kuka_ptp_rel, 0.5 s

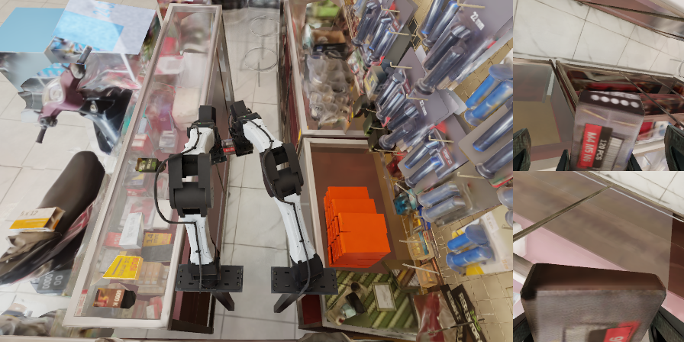R joints 23 140 117 -46 -5 94, 506 86 195, 29 22 -93, -88 -31 -35, 70. L joints 3 113 81 -36 2 -106, 456 168 237, 39 -2 -92, 87 32 37, 88. Camera -154 13 1119, 51 0 -86, 2 -100 2

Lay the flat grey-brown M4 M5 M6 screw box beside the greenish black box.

R: PTP_REL {A1 -0.13, A2 -0.38, A3 -0.26, A4 0.32, A5 -0.30, A6 -0.13}
R: GRIP(45.9)
L: PTP_REL {A1 -0.49, A2 7.60, A3 2.46, A4 5.56, A5 1.03, A6 2.29}
L: GRIP(86.9)
